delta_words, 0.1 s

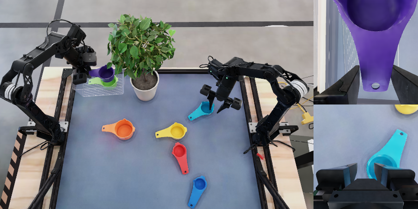R 275 973 421, -22 87 -44, -88 1 47, 32. L -307 908 574, 26 97 2, 8 0 -100, 33. Camera 1027, 1 91 42, 100 -1 0

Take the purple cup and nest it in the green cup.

R down 7 tipaway 0 close 1 L down 15 tipaway 0 close 33
